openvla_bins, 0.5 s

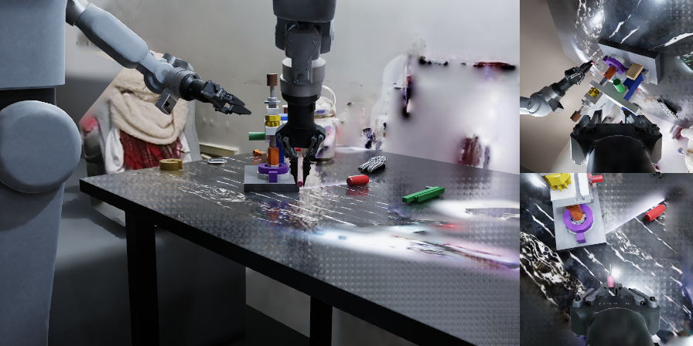R 78 17 1118, 2 88 48, 99 5 -15, 11. L -38 -153 1359, 75 36 -56, 40 43 81, 37. Camera 304, 0 -98 -22

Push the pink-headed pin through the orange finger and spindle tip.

107 118 149 144 194 154 0 128 128 128 128 128 128 94
